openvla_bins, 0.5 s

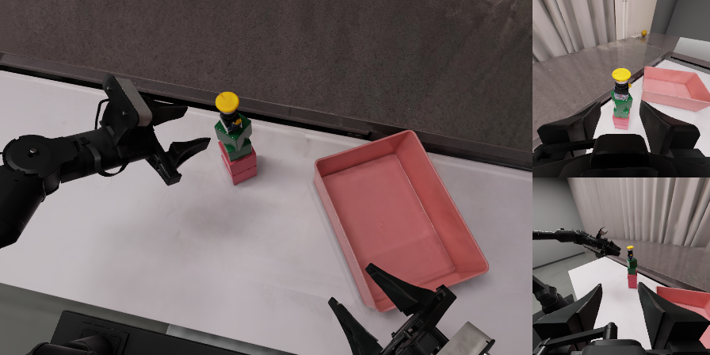R 108 133 405, -64 -65 41, 77 -54 34, 58. L -121 -81 541, 72 -31 63, 56 79 -25, 65. Camera 754, 0 -35 -94

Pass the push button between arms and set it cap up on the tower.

128 128 128 128 128 128 149 128 128 128 128 128 128 165
